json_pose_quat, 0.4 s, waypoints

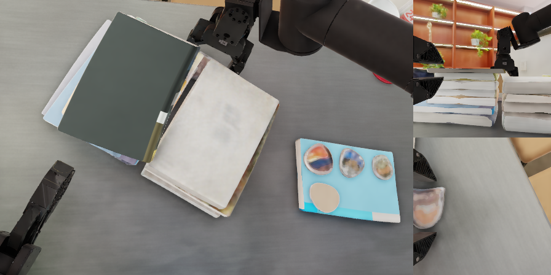R 496 -14 8, -1 1 -100, -42 -91 0, 75. L 257 258 113, 88 -47 0, 0 0 -100, 21. Camera 144 196 733, 26 -25 -94, -6 -97 24
{"right": {"position": [0.496, -0.014, 0.008], "rotation": [0.003, -0.977, 0.213, 0.005], "gripper": 0.075}, "left": {"position": [0.257, 0.258, 0.113], "rotation": [0.363, -0.362, 0.605, -0.609], "gripper": 0.021}}

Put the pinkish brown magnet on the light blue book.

{"right": {"position": [0.495, -0.013, 0.006], "rotation": [0.003, -0.977, 0.212, 0.005], "gripper": 0.034}, "left": {"position": [0.257, 0.258, 0.114], "rotation": [0.363, -0.363, 0.604, -0.609], "gripper": 0.022}}
